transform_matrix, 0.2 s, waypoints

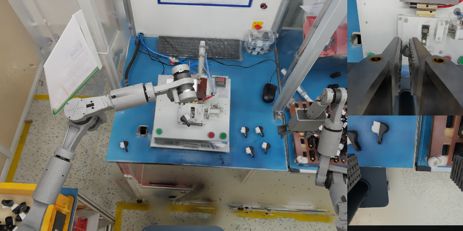R 457 -427 199, 1 -3 -100, -2 -100 3, 81. L 544 10 334, 26 -2 -97, -5 -100 0, 6. Camera 0 17 1302, 45 2 -89, 1 -100 -2
right matrix: 1.000 -0.016 0.011 0.457 -0.016 -1.000 -0.026 -0.427 0.011 0.026 -1.000 0.199; gripper: 0.081
left matrix: 0.964 -0.053 0.260 0.544 -0.050 -0.999 -0.017 0.010 0.260 0.004 -0.965 0.334; gripper: 0.006

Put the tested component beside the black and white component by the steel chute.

right matrix: 1.000 -0.017 0.011 0.458 -0.017 -1.000 -0.025 -0.425 0.012 0.025 -1.000 0.200
left matrix: 0.961 0.023 0.277 0.538 0.020 -1.000 0.011 0.007 0.277 -0.005 -0.961 0.320; gripper: 0.036
